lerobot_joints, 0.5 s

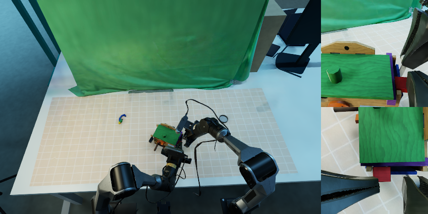R joints 26 98 -64 21 43 -50, 323 -84 104, 19 35 -91, 89 -46 1, 8. L joints -77 112 -46 -61 -61 28, 277 -55 110, 90 -36 -25, -37 -93 -1, 0. Camera -112 33 1027, 56 0 -83, -2 -100 -2
{"right_j1.pos": 25.7, "right_j2.pos": 97.8, "right_j3.pos": -64.4, "right_j4.pos": 20.7, "right_j5.pos": 43.2, "right_j6.pos": -50.4, "right_grip.pos": 8, "left_j1.pos": -76.6, "left_j2.pos": 112.2, "left_j3.pos": -46.5, "left_j4.pos": -60.8, "left_j5.pos": -60.9, "left_j6.pos": 27.7, "left_grip.pos": 0}

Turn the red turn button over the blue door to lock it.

{"right_j1.pos": 27.3, "right_j2.pos": 99.9, "right_j3.pos": -68.1, "right_j4.pos": 19.7, "right_j5.pos": 44.2, "right_j6.pos": -47.7, "right_grip.pos": 0, "left_j1.pos": -76.6, "left_j2.pos": 112.2, "left_j3.pos": -46.5, "left_j4.pos": -60.8, "left_j5.pos": -60.9, "left_j6.pos": 27.6, "left_grip.pos": 0}
